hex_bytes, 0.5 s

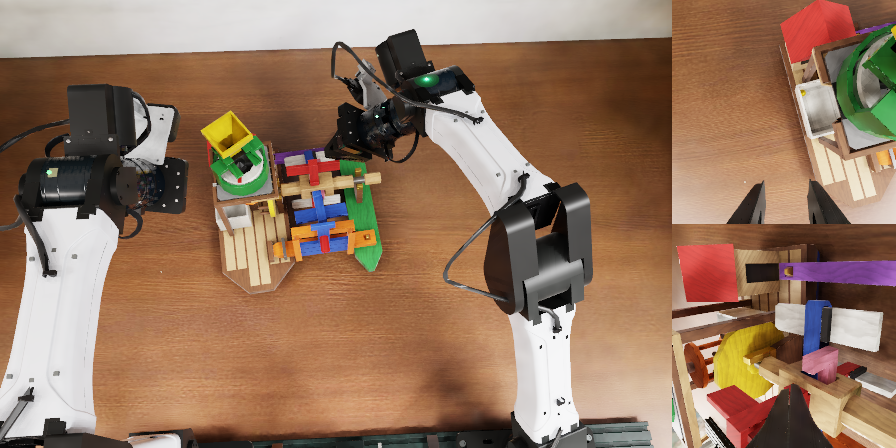R -5 774 437, -71 71 -2, 70 70 11, 0. L -225 674 333, 4 89 46, 100 0 -10, 21. Camera 914, 0 93 37, 100 0 0

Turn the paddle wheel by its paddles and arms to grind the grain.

7817E47DA800800800FFF800800800800800800C5B
